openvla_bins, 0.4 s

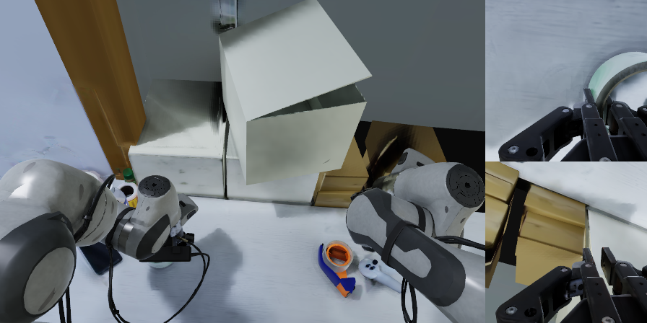R 301 85 860, -13 14 98, -95 28 -17, 14. L -202 263 1012, -3 62 79, -100 0 -4, 11. Camera 996, 4 -61 -79

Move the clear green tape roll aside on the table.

123 98 104 155 128 142 42 128 129 130 128 128 129 98
